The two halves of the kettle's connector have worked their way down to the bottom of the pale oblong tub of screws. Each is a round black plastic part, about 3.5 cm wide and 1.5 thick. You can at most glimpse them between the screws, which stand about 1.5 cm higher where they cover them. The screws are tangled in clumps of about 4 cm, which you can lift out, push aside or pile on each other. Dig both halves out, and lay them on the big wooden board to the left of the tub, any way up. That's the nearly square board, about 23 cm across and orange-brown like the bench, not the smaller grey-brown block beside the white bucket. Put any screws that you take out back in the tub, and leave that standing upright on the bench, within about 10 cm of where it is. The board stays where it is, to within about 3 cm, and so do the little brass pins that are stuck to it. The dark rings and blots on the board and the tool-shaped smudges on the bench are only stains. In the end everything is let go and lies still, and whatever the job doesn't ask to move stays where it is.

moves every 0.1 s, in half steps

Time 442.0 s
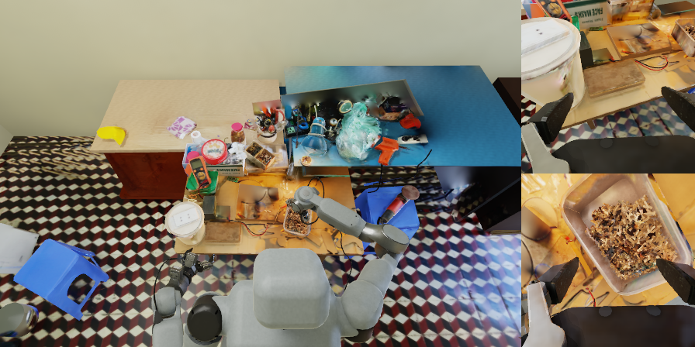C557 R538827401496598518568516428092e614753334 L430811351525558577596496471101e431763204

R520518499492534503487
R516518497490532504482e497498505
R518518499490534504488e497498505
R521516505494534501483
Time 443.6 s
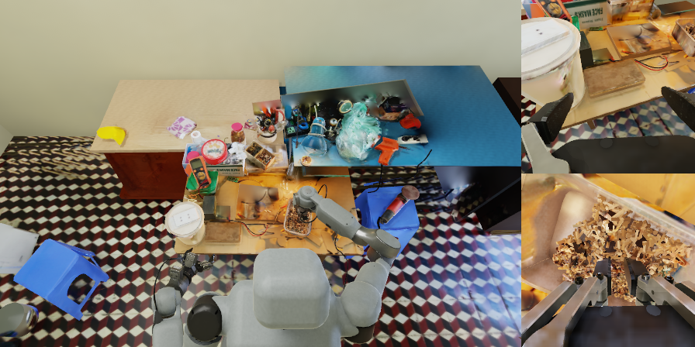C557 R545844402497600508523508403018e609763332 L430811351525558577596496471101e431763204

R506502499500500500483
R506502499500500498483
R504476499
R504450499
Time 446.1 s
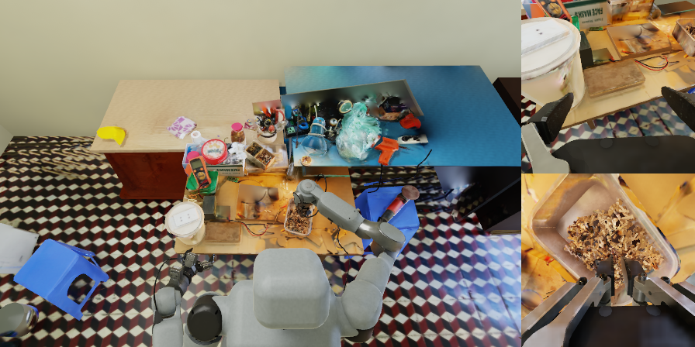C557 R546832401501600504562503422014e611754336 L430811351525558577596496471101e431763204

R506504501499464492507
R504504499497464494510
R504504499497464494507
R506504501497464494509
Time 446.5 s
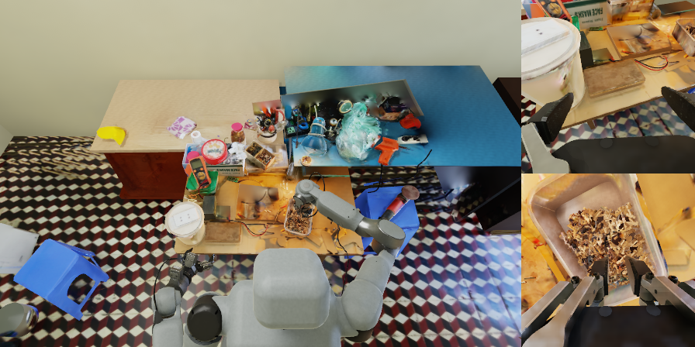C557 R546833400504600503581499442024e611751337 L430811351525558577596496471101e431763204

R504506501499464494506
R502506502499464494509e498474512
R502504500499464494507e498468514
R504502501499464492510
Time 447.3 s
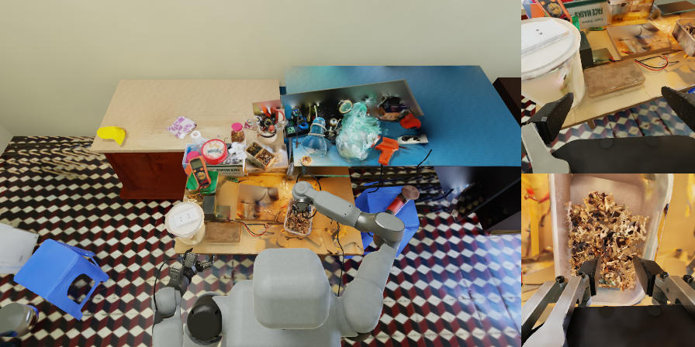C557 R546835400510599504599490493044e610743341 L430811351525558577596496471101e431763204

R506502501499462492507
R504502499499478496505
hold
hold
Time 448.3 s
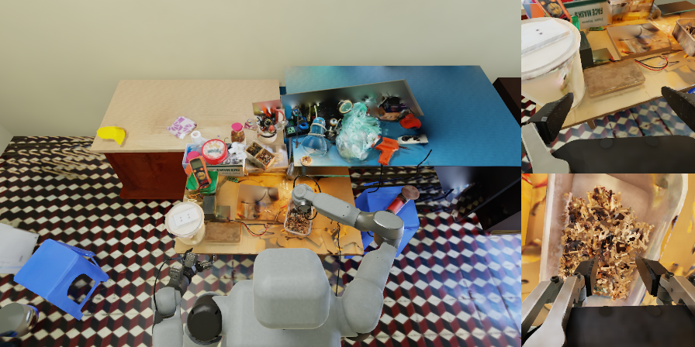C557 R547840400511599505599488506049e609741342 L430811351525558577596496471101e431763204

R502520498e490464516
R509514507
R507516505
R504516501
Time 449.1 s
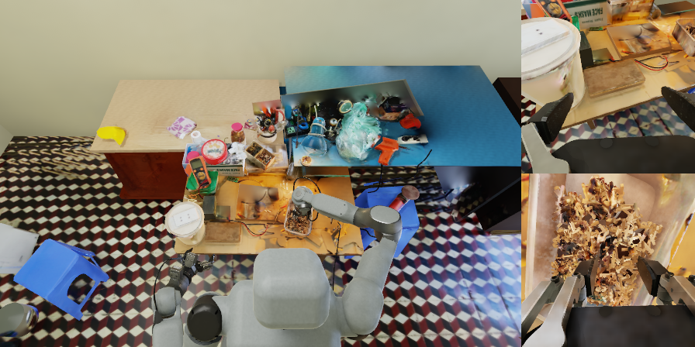C557 R548845401512599505599488506049e607735345 L430811351525558577596496471101e431763204

R502510502
R500508498
R500504498
hold
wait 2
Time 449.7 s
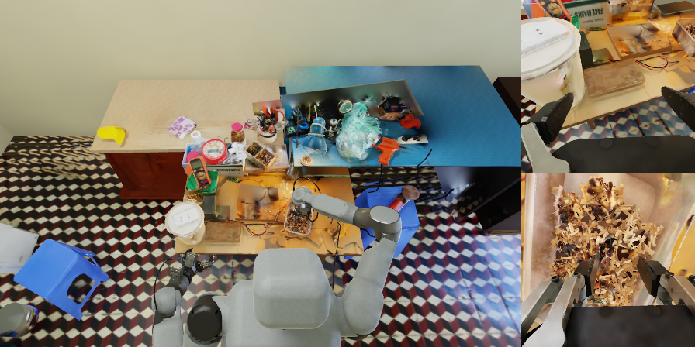C557 R548845401512599505599488506049e607736345 L430811351525558577596496471101e431763204

R500502500498500500460
R500502500500500500460
R500500500500502500461
R500500498500500500463
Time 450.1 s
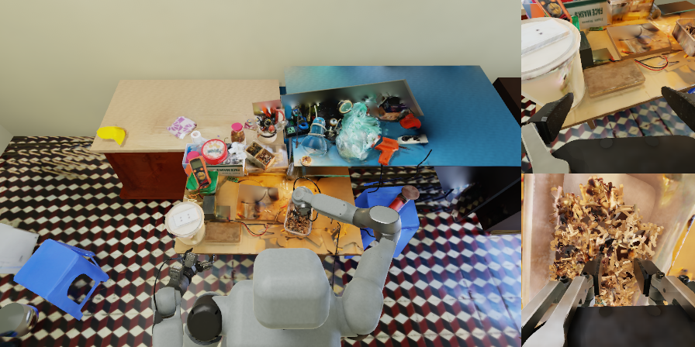C557 R548846401512599505599488505037e607736345 L430811351525558577596496471101e431763204

R500500498500500500463
R500500500500500500463
R500474500
R498448500
R495430507
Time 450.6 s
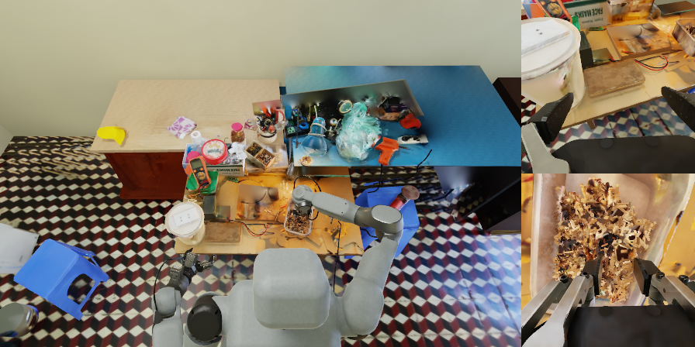C557 R548840400512599504599488505037e608733345 L430811351525558577596496471101e431763204

R493430507
R497458505
R499482504
hold
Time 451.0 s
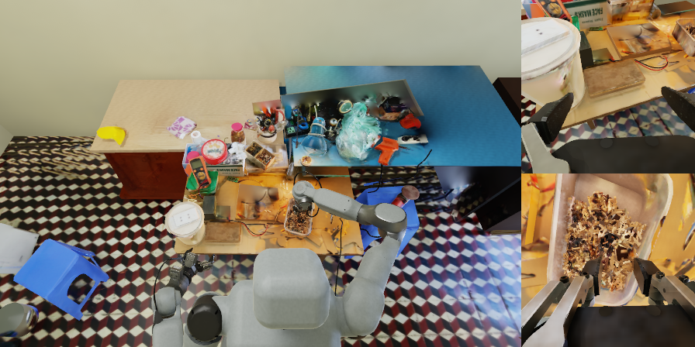C557 R548833401512599505599488505037e609730345 L430811351525558577596496471101e431763204

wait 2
R494498499500516502490
R489498498503530504490
R485500496503536506490
R485502492501536508490
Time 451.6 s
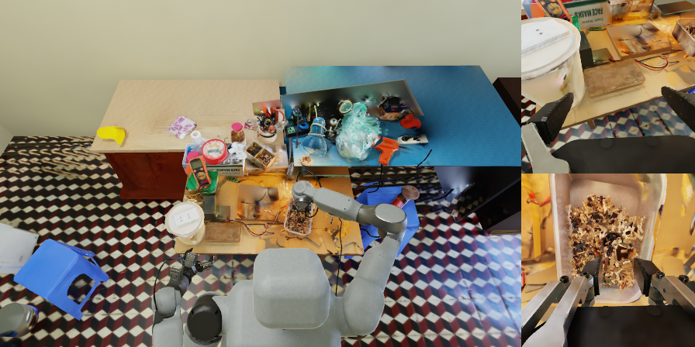C557 R546833400510599504598491484037e609731345 L430811351525558577596496471101e431763204

R483502493501536508490
R485500494503536506490
R485500492503536506490e503538491
R485502492501536506490e504546487
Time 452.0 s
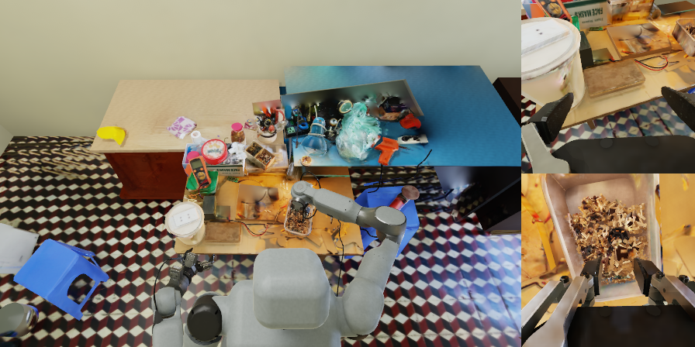C557 R543832399507600504591495458037e610735344 L430811351525558577596496471101e431763204

R482504491501536508490
R483502493503536508490
R485500492503536506490
R485502492501536506490e498542488
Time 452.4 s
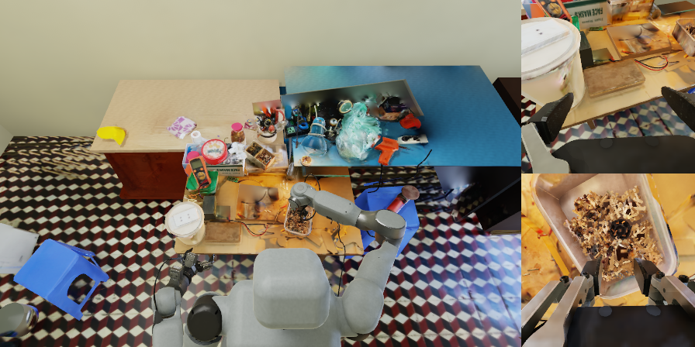C557 R541833398504600505576500435037e610740342 L430811351525558577596496471101e431763204

R483502493501536506490e497550484
R478504491501536508490
R478504491503534508490
R483504493503536508490
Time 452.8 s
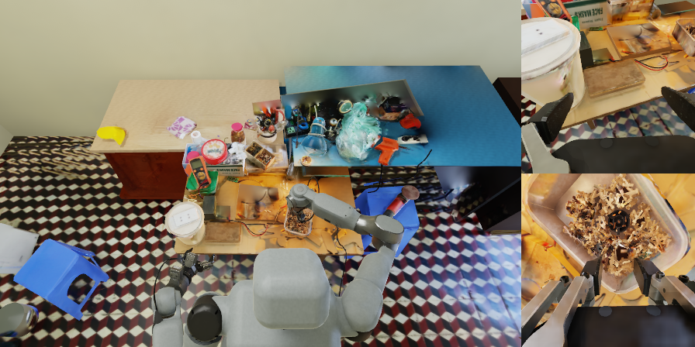C557 R538833397500600506556505417037e609747340 L430811351525558577596496471101e431763204

R483510493501536508490e495544485
R485514494501536506490e493552481
R482538491501528506490
R487556494501518504490
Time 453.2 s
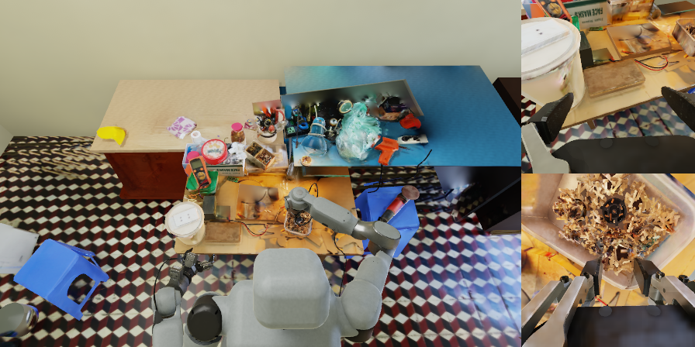C557 R535838396498600508536508407037e608755337 L430811351525558577596496471101e431763204

R497554494500510502490
R500540498e489540482
R500520502500502500514e492530487
R497510496498500500512
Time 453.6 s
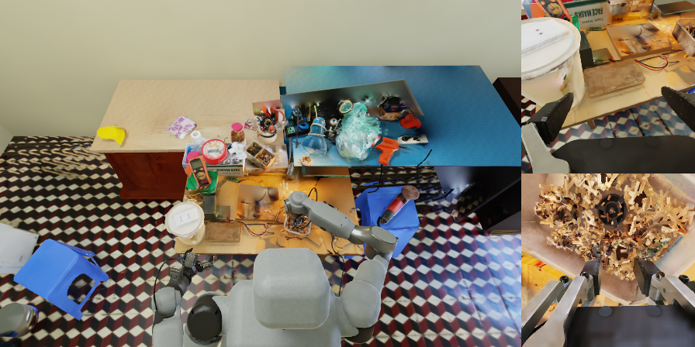C557 R535844396498600508533509406041e607761335 L430811351525558577596496471101e431763204

R497504494498500500510
hold
hold
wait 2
R502472500
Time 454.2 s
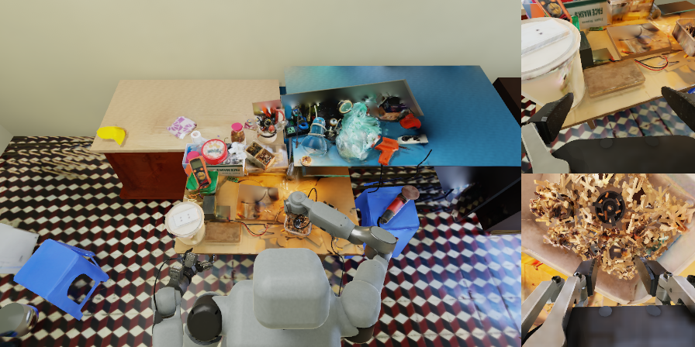C557 R535844395498600507533507406047e607761335 L430811351525558577596496471101e431763204

R502440502
R522444521502500502489
R535470529502502502489
R545490525500504500492
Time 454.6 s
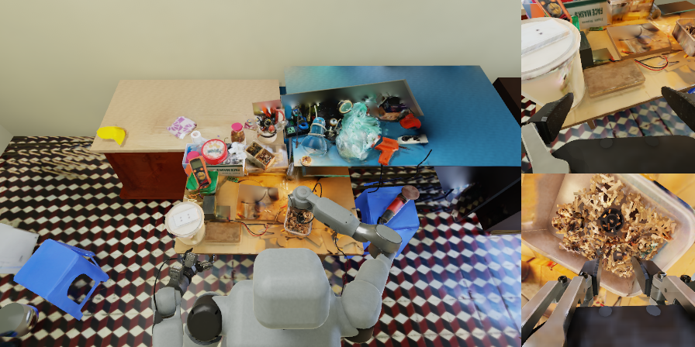C557 R539836397497600507532507406039e610757335 L430811351525558577596496471101e431763204

R530492519e509502492
R525498518502502500490e505506493
R520506511502502500490
R522510510500502498493
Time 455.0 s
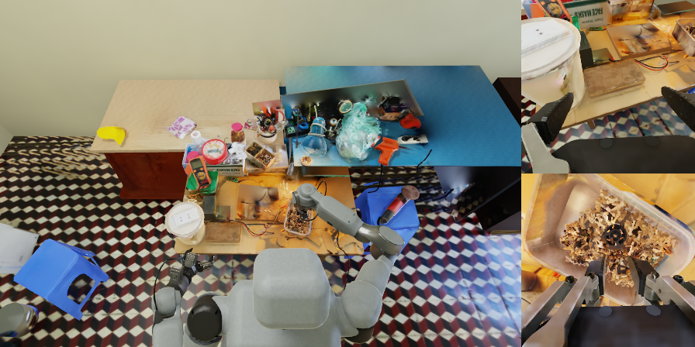C557 R544836400497600507531508405030e611758333 L430811351525558577596496471101e431763204

R518506509
R514504510
R512504508502502502500
R513504508
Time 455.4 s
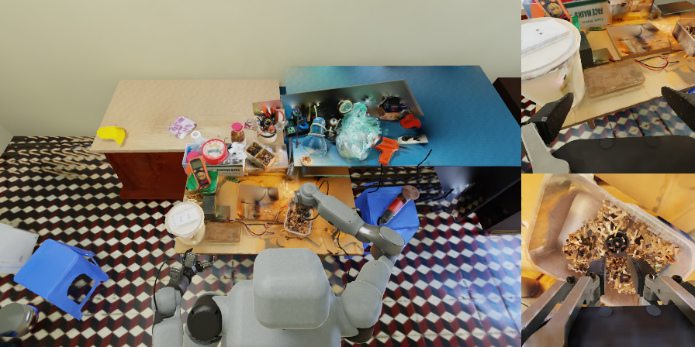C557 R546837402497600507530508405029e611758333 L430811351525558577596496471101e431763204

R513506506
R507504507
R507502505
R504500501
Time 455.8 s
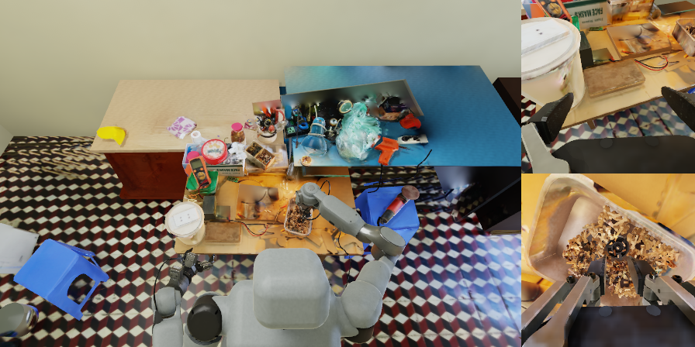C557 R547838402497600507530508405029e612758332 L430811351525558577596496471101e431763204

hold
hold
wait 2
R500514498496508499500
R500524498493514497500
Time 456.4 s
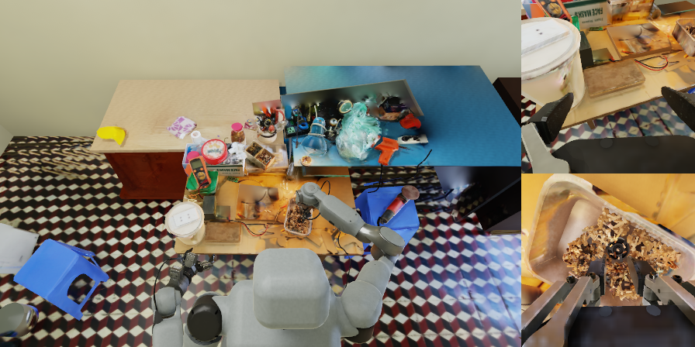C557 R548839403498600507526507404029e611758333 L430811351525558577596496471101e431763204

R501528496491514497500
R504520497494508499500
R504518497
R502516498
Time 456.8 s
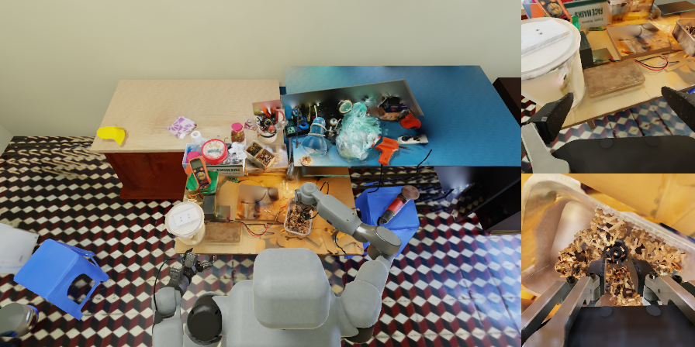C557 R548843402499600503522504402029e609760333 L430811351525558577596496471101e431763204

R500514498
R500514500
R500514500e491518495
R500514500e491518493
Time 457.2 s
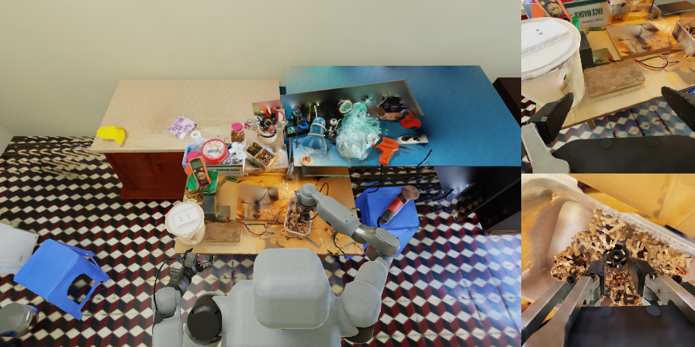C557 R548846402499600504522504402029e608762333 L430811351525558577596496471101e431763204

R498510498
R500504500500502498515
R500500502500502498515
R500500500500500500511
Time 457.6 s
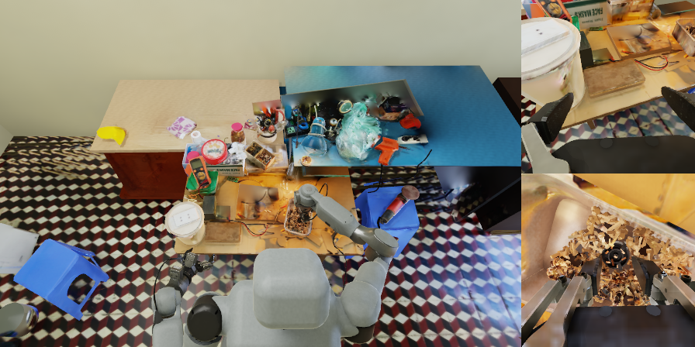C557 R548847402499600503521503402041e608763333 L430811351525558577596496471101e431763204

hold
hold
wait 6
R500506502
R499512504
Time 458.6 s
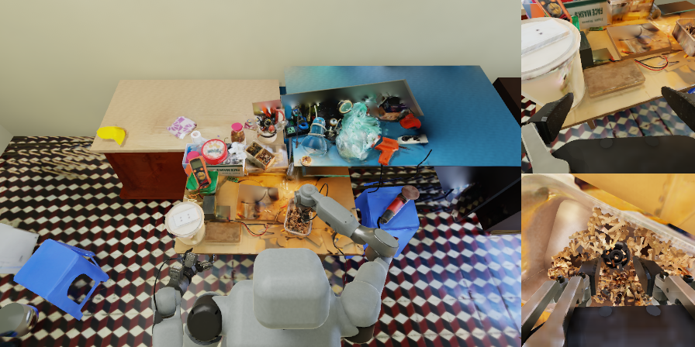C557 R548847402499600504521504402043e608763332 L430811351525558577596496471101e431763204

R498518502
R498522500
R502520498
R503518493
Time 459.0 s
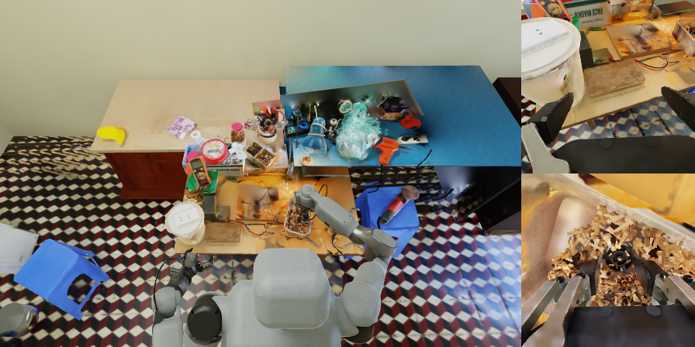C557 R547849404498600505521505402043e607764333 L430811351525558577596496471101e431763204

R503514493498500498460
R503512491498500498460
R501508494498500498466
R501508494498500500466
R501508496498500500466
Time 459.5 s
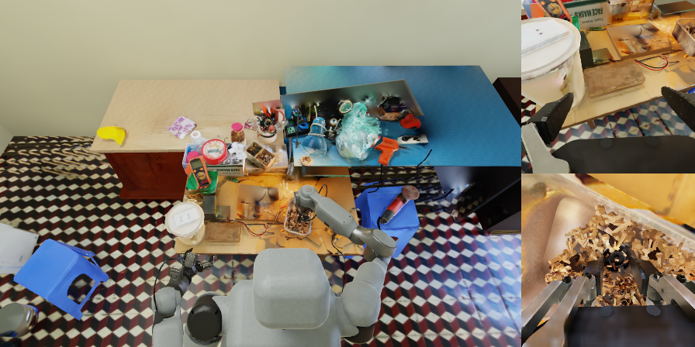C557 R548850403499600504522504402034e607764332 L430811351525558577596496471101e431763204

R501494496
R501480496
R501456496
R498438502
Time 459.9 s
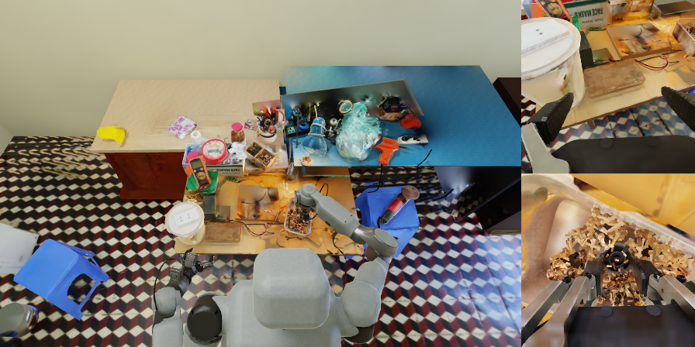C557 R548845402499600502521502402034e608762333 L430811351525558577596496471101e431763204

R497420507
R495412507
R495442507
R497476507
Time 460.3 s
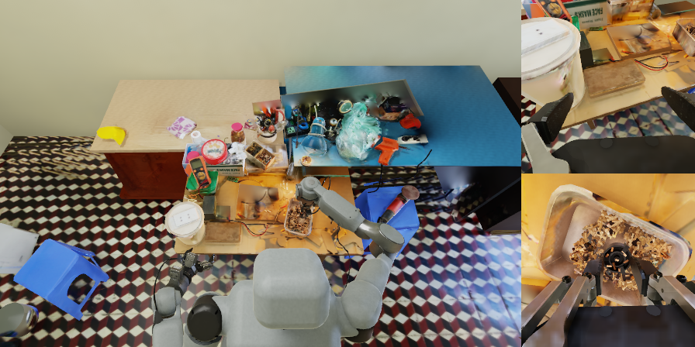C557 R548833403499600503521503402034e610756335 L430811351525558577596496471101e431763204

hold
R498496500
R498496502
R498496502
R498496502
hold
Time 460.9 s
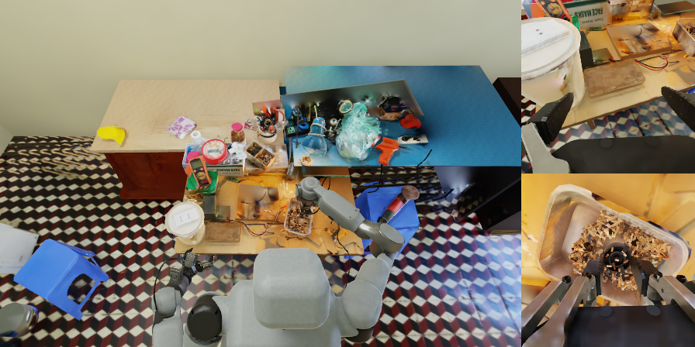C557 R548833403499600503521503402034e610756336 L430811351525558577596496471101e431763204

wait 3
R472500513502496502490
R443500524507492503490
R430498532507490505490
R461500521504494501490
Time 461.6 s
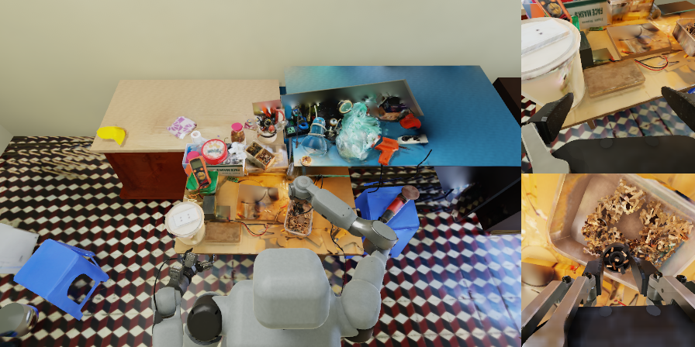C557 R538832406496600506527507404034e604757339 L430811351525558577596496471101e431763204

R463502522504496501490
R448502529505494503490
R432500532507490505490
R461500523505494503490
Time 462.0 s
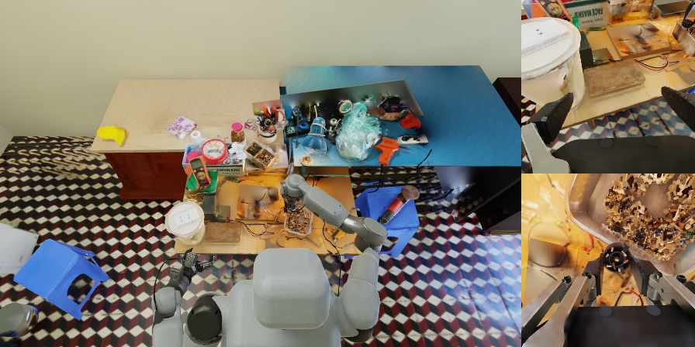C557 R527832411493599509531511406034e597758343 L430811351525558577596496471101e431763204

R463502522504494501490
R448502531505494503490
R430500532507492505490e446514515
R461502521505496503490e467512508
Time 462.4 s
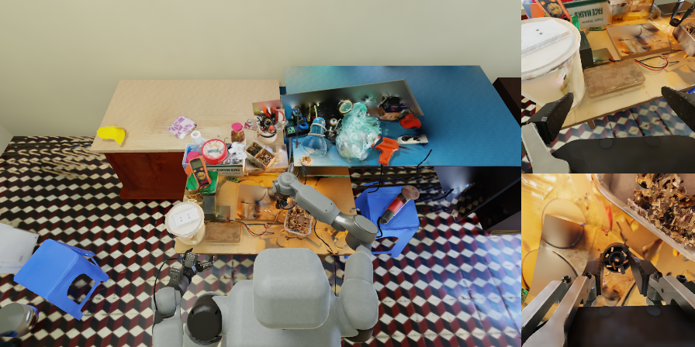C557 R516831416490599513536516408034e589759346 L430811351525558577596496471101e431763204

R461504519503494504490
R448504527505492503490
R432500530507492503490
R461502521504496501490
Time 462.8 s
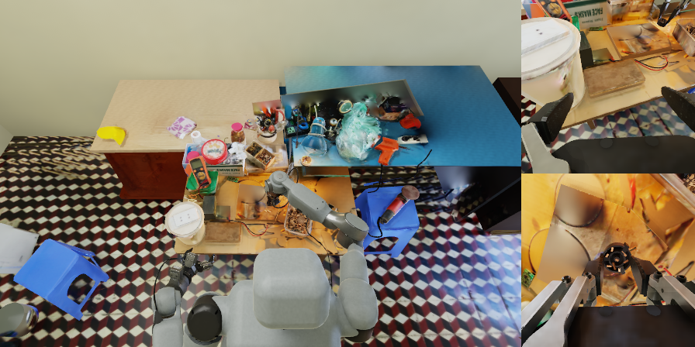C557 R505832421487598515540519411034e581759348 L430811351525558577596496471101e431763204

R465510522502494502490
R452516530505492503490
R438516529505492505490
R461540519504496501490
